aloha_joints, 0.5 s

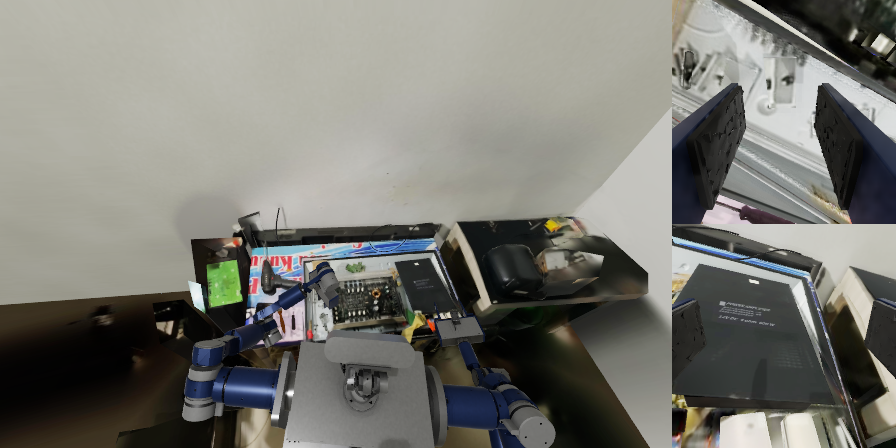R joints -138 69 120 -146 34 33 -14, 391 -390 153, 94 2 -35, 12 -96 27, 86. L joints -119 -101 145 -88 -19 114 -11, 403 131 58, 0 2 -100, -76 -65 -1, 37. Camera -90 54 1206, 64 4 -77, 7 -100 1
[-2.085, -1.756, 2.526, -1.544, -0.335, 1.987, -0.201, 0.43, -2.408, 1.199, 2.091, -2.545, 0.594, 0.580, -0.243, 1.00]

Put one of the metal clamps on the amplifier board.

[-2.037, -1.741, 2.537, -1.490, -0.300, 1.887, -0.185, 0.42, -2.408, 1.199, 2.091, -2.545, 0.594, 0.580, -0.243, 1.00]
